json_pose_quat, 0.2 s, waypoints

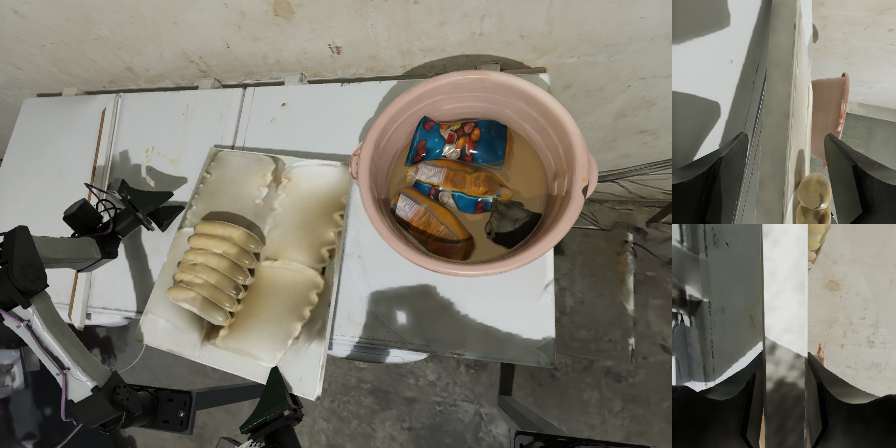R 86 122 112, 81 57 -14, 17 0 99, 29. L 461 467 57, 74 -62 -25, 20 -16 97, 62. Camera 147 -196 928, 28 26 -93, 8 -97 -24
{"right": {"position": [0.086, 0.122, 0.112], "rotation": [0.277, 0.380, 0.651, 0.595], "gripper": 0.029}, "left": {"position": [0.461, 0.467, 0.057], "rotation": [0.553, 0.716, 0.338, 0.258], "gripper": 0.062}}

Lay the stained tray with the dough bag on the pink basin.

{"right": {"position": [0.086, 0.125, 0.116], "rotation": [0.272, 0.389, 0.639, 0.605], "gripper": 0.000}, "left": {"rotation": [0.554, 0.716, 0.337, 0.258]}}
